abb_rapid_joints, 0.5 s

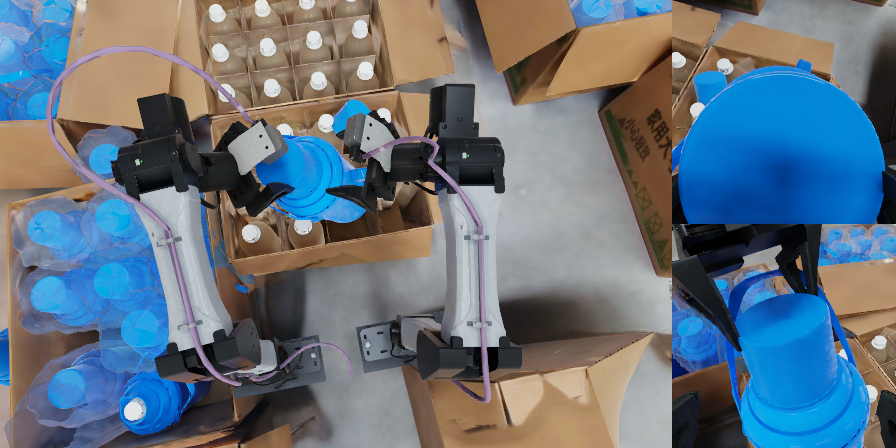R joints -10 86 95 -78 -64 -66, 309 -52 822, 32 86 -41, 94 -35 -1, 90. L joints 4 99 112 -91 46 71, 336 53 783, 19 -70 -68, -95 -30 4, 85. Camera 83 -5 1397, 22 -4 -97, -18 -98 0
T_ROB_R: MoveAbsJ [-10.1,85.9,94.9,-77.9,-63.8,-66.4], vmax, fine, tool0;
T_ROB_R: g_MoveTo 89.6;
T_ROB_L: MoveAbsJ [4.2,99.3,111.6,-90.6,45.7,71.0], vmax, fine, tool0;
T_ROB_L: g_MoveTo 85.4;

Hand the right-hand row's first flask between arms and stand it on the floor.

T_ROB_R: MoveAbsJ [-10.0,85.9,95.0,-78.0,-63.9,-66.4], vmax, fine, tool0;
T_ROB_L: MoveAbsJ [4.1,97.5,112.5,-90.9,55.1,71.9], vmax, fine, tool0;
T_ROB_L: g_MoveTo 44.5;
